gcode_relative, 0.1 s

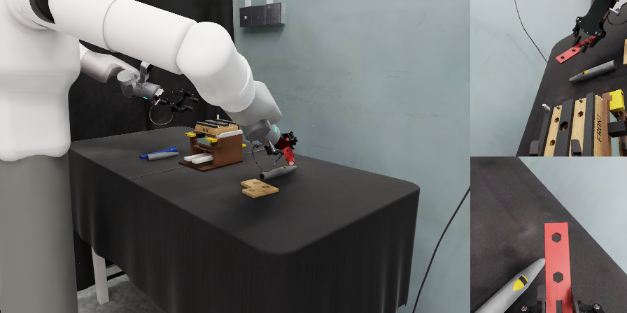R 588 -229 93, 83 34 -45, 56 -64 53, 24. L 502 124 191, 48 -85 -23, -75 -26 -60, 32. Camera -209 -975 360, 61 75 -26, 77 -63 -1

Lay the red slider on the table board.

T1 G91 G1 X-10.0 Y14.4 Z2.7 A-1.8 B-4.6 C3.7 S0.0
T2 G91 G1 X-3.2 Y-6.3 Z10.0 A3.0 B-4.8 C-4.6 S33.0
